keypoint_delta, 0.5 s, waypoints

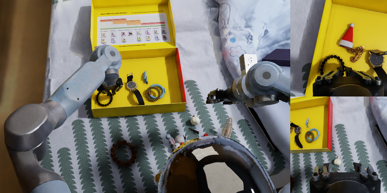R 229 1045 536, -23 94 27, 97 22 7, 57. L -128 1202 649, -3 99 14, 97 -1 25, 8. Camera 1223, 0 88 47, 100 0 0

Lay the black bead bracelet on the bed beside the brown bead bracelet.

R500500500496500500504502500 L503467496492501497505500501
